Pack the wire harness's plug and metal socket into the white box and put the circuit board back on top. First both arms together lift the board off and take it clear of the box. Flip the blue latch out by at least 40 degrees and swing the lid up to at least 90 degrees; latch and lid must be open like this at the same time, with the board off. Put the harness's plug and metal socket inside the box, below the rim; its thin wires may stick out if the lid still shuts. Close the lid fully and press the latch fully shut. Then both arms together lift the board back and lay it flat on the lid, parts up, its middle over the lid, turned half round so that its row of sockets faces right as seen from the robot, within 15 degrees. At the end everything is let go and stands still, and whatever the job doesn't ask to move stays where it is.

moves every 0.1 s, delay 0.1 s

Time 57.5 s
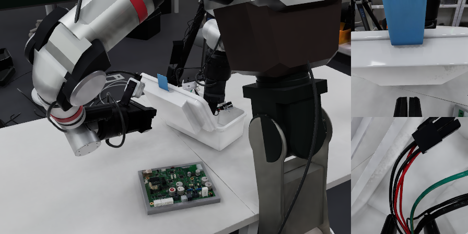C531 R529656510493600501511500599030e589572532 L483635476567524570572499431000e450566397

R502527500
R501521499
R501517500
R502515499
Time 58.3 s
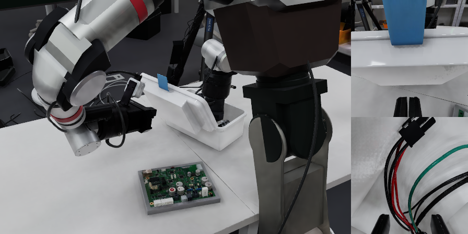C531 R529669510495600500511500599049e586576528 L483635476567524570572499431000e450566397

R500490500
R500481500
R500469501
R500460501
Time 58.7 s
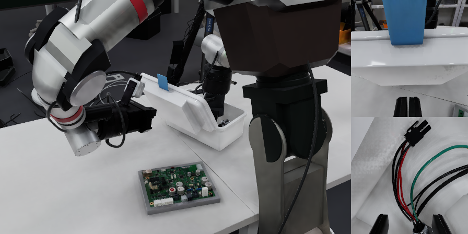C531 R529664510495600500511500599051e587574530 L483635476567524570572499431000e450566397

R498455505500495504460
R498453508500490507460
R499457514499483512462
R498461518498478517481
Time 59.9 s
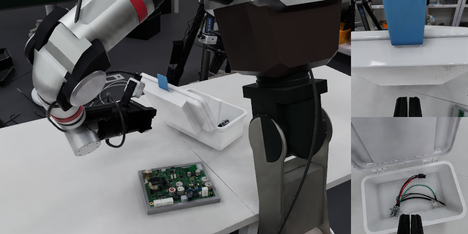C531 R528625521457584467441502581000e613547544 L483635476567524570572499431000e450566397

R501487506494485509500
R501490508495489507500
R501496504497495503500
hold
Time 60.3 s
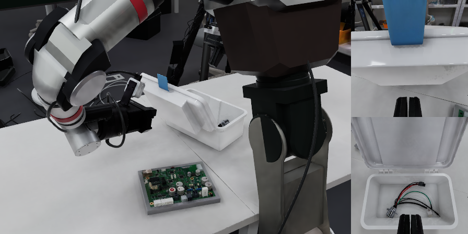C531 R528620524456576453427500568000e614547543 L483635476567524570572499431000e450566397

hold
hold
L506496506
R500501499498500502500 L511491511
R500500499496500503500 L516485514
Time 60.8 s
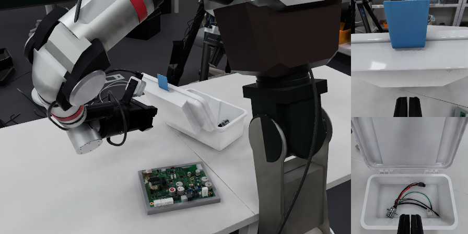C531 R528620524455576452427500568000e615548543 L484634478567524570572500431000e450565397

R500500500495501504500 L517482515
R499500500495500505500 L520478518
R499501499494500505500 L522476521
R499500499494501506500 L524478524498500502500
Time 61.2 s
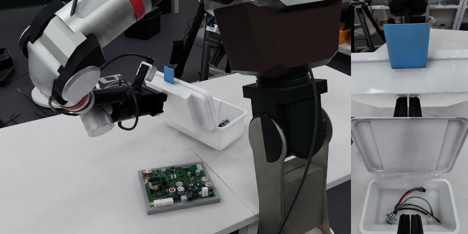C531 R528620523450568447427500568000e616551541 L493625487567524570573499431000e447562398

R500500500494501506500 L525481525496500504500
R500500500495500504500 L527484526496501505500
R499500500496500503500 L527488527496501505500
R499500500497500503500 L528494528496501505500
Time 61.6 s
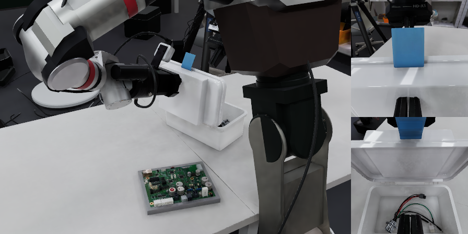C531 R528620523446562443427500568000e617555540 L502620496565533569573499432000e443560405

R500500500498500503500 L528498529495501505500
R505507505 L523499523497501504500
R509514510500501500500 L517499517499502503500
R514524516501501498500 L503499500
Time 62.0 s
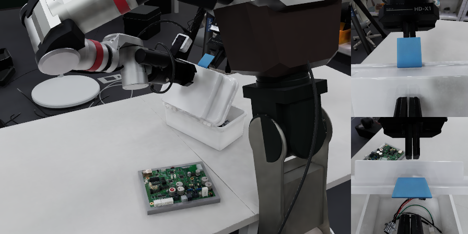C531 R529622524445559441427500568000e616557538 L512619507562541566573500432000e438560419

R517531519502500498500 L490496488
R516536517502501498500 L478498473499501501500
R514538514503501498500 L471497464498502503500
R511537510503500497500 L468505454495508510540
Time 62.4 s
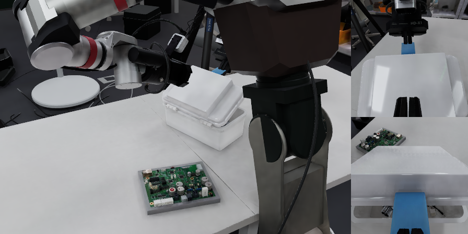C531 R535635532447563444427500569000e614562537 L506618500563543565572501430000e436554416

R508535508502500497500 L469511448493513515540
R505530505 L470515447492517519540e488450503
R503526503502500499500 L473518447491519522540
R502525502 L473518448490520523533
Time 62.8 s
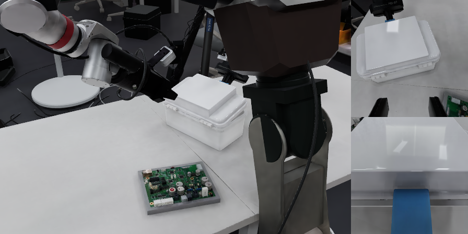C531 R538651535450567446427500569000e607569534 L491625475560568543551508415060e431534414

R502526501501500499500 L472517450490520523518
R505522505502501498500 L469518448491522525505
R507518509503500498500 L465520441490524528500e502485490
R515505518506500496500 L461527429488523531500e504495479
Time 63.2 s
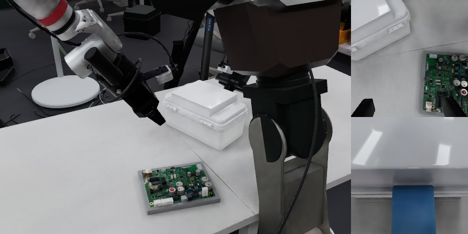C531 R540660536451570448427501569000e602572532 L485629462552582525533508406078e430524419

R520493524508500493500 L455535420487521535500e504502476
R511477514503500498500 L460545420488503531500e505515473
R498465499497499504500 L469553422490487525500e508528467
R496470496496499505500 L485557430494469515500e514539455
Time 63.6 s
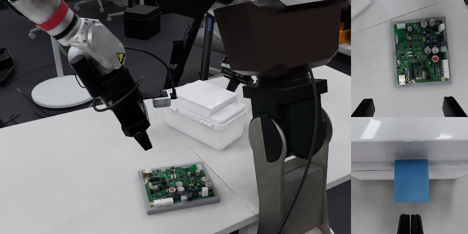C531 R545654542455575451427501569000e607567535 L478638443536593508520501402078e431525414

R498480498497500504500e511498499 L501559436498455507500e530547430
R499490498498501502500e507501497 L513556440501448500500e550549408
R500497500 L518553442501443496500e568545399
L512544446500448496500e570533409
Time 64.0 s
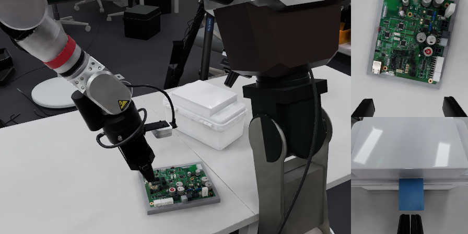C531 R544647541452571448427501569000e611565535 L479653431527594518550502413078e437537400

L504534449498456498500e566520426
L499518461497474500500e543507456
L501504484498493500500
hold
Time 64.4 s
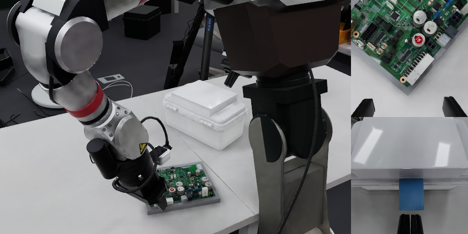C531 R544647541452571448427501569000e611565535 L481663417520594528582499443078e454545378

hold
hold
R493499494
R486498487
R487503486
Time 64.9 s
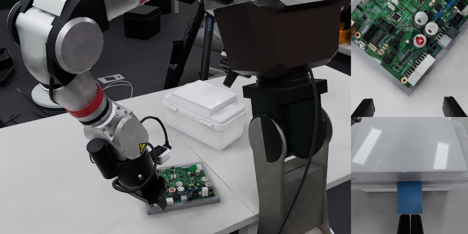C531 R542647540451571449428500569000e611565535 L481663418520594528582499443078e454545378

R491509489
R496514494
R500517498
R501518499
